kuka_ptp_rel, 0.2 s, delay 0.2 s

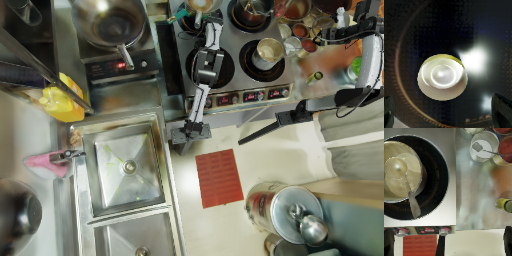R joints -13 78 98 -84 -5 -11, 278 -346 654, 45 0 -89, -1 -100 0, 94. L joints -19 126 107 -70 0 0, 402 156 416, 0 0 -100, -34 -94 0, 85. Camera -201 440 1415, 21 -14 -97, -18 -98 10

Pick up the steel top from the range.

R: GRIP(79.6)
L: PTP_REL {A1 -0.04, A2 0.67, A3 -2.27, A4 2.91, A5 -0.06, A6 -0.15}
L: GRIP(75.5)
